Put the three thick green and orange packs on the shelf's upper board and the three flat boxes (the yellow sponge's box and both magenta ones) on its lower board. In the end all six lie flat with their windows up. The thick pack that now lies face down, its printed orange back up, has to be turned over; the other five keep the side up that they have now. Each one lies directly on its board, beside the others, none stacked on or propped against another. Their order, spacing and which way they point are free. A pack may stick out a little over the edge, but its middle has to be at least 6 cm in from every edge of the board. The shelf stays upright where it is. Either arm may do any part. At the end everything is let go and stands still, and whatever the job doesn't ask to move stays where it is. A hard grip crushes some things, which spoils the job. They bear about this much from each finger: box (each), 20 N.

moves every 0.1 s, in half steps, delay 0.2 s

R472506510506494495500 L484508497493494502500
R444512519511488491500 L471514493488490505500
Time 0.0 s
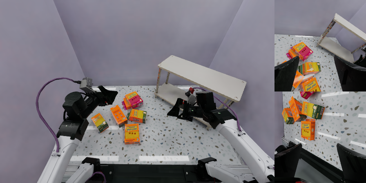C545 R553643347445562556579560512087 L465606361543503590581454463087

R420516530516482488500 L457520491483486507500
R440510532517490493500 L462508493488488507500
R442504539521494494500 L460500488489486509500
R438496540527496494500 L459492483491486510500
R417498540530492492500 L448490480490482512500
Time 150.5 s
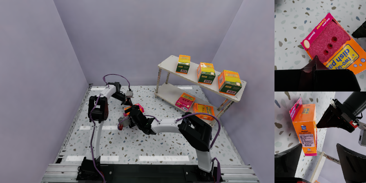C545 R492672376456545578482411542086 L489684396585550484481502402000

R541536483502516486500 L489518495493498508500
R543538482500516485500 L489518495493498508500
R544538484501518484500 L489518495493498508500
R545536489501518484500 L489518495493500508500
R545532491501518484500 L489518495493498508500
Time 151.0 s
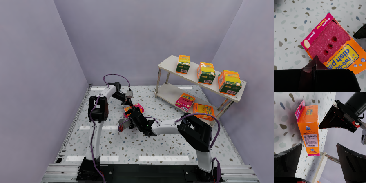C545 R492674374455545577484411542086 L489684396585550484481502402000

R546532493501518482500 L489518495493498508500
R546532493501518482500 L489518495493498508500
R546532493501518482500 L489518495493498508500
R546534493501518482500 L489518495493500508500
R542530494501516482500 L489518495493498508500
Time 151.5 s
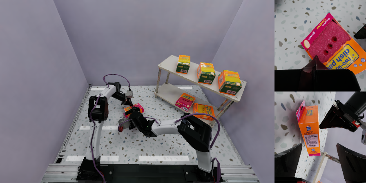C545 R493674374455544578485410542086 L489684396585550484481502402000

R534520498500514485500 L489518495493498508500
R527512502502512488500 L489518495493498508500
R520512502500508492500 L489518495493498508500
R514510502500504494500 L489518495493498508500
R506510500 L489518495493498508500
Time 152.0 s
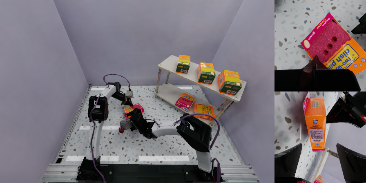C545 R497676373463546581482411542086 L489684396585550484481502402000

R502506501 L489518495493498508500
R500504500 L489518495493498508500
L489518495493498508500
L489518495493498508500
L489518495493498508500
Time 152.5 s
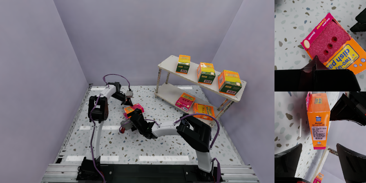C545 R498677373465547581481412542086 L489684396585550485481502402000

R502492501500492500500 L489518495493498508500
R506484502500484500500 L491516495493500508500
R498490512500484500500 L491516495493500508500
R486482527503486505500 L491516495493500508500
R473472540505492510500 L491516495493500508500
R465476546505492510500 L491516495493500508500
R458482550507494512500 L489516495495498509500
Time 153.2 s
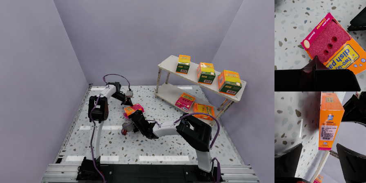C545 R500682373463551578474414544086 L489684396585550484481502402000

R458486550507494512500 L489516495495498509500
R465488540507496511495 L491518495495500509500
R470486529507496512495 L491518495495500509500
R475474522507496512490 L491516495495500509500
R476468518507496512490 L489516495495500509500
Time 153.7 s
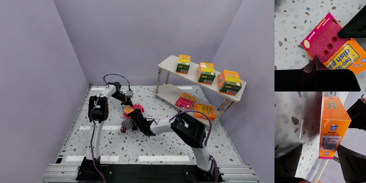C545 R497686378463552577473414544081 L489684396585550484481501402000

R478470518507496511490 L489516495495500509500
R480472517505496510490 L489516495495500509500
R481474515505496510490 L499498498495500509500
R481476513504496507490 L506482502495500509500
R484480512504496507490 L506482502495500509500
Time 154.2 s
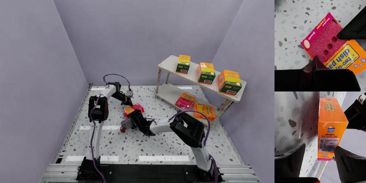C545 R496685379462549578475413543065 L489684396585550484481501402000

R487484509503496505490 L499468502496498507500
R491490503503496505490 L498458499
R494494500501498502490 L498448499
R498498501502500501490 L501442498
R500500500500502500490 L501438498
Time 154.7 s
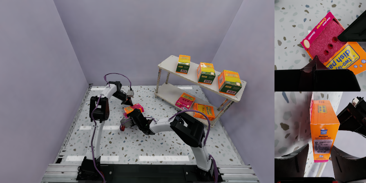C545 R494682381459547578477412541048 L489684396582554483480499402000

R502500501500502500490 L502434499
R502498501500502500490 L504428499502496494500
R502498501500502500490 L506424500502496492500
R500498500500500500490 L506420500503496490500
R502498501500500500495 L508422502503496489500
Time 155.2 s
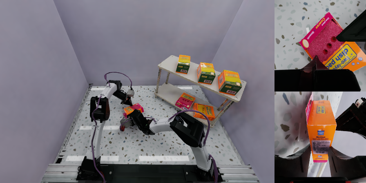C545 R494683381458547578477412541039 L488683396580557481480496402000

R502498501500500500495 L510426503503498489500
R502498501500500500495 L510430503503498489500
R502498501500500500505 L510434503504498487500
L510440501504496487500
L510440501504496487500
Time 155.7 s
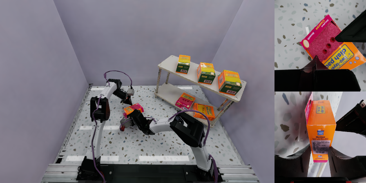C545 R494682381458547578477412541038 L488681396580558481480495402000

L510442503506496487500
L510442503506498487500
L509446505505498489500
L507450504507498492500
L504466501506498493500
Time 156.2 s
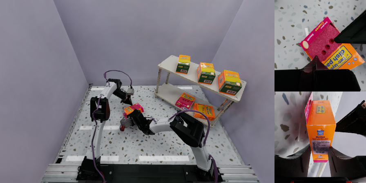C545 R494682381458547578477412541038 L488678396581555481480495402000

L501484498
hold
L499522502
L499530502
L499526502
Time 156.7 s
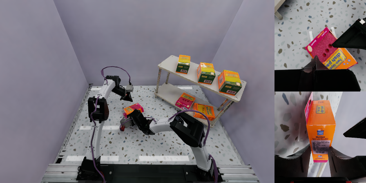C545 R494682381458547578477412541038 L489670396584553484481500402000

L499524502
L499520502
L500516500
L498516499
L498516499
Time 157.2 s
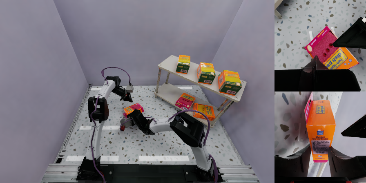C545 R494682381458547578477412541038 L489672396584553484482500402000

L498514499
L498512499
L499506498
hold
L498496499
